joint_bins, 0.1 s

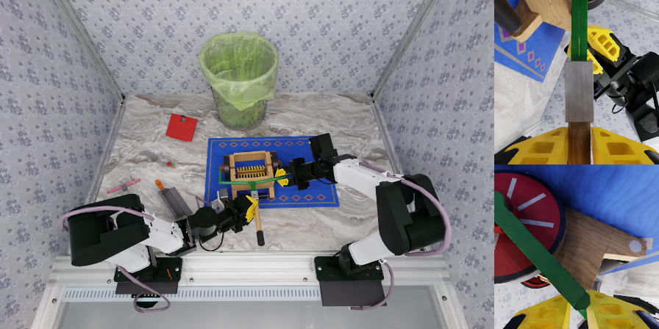R joints 15 89 44 -18 -42 95, 278 -110 86, 15 74 -66, -90 -18 -40, 10. L joints -66 90 12 67 -9 -112, 169 -18 121, 53 -83 -18, 38 4 92, 14. Camera -112 -2 853, 50 0 -87, 0 -100 -1

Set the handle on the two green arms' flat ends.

128 128 128 128 128 128 0 130 130 128 130 129 128 0
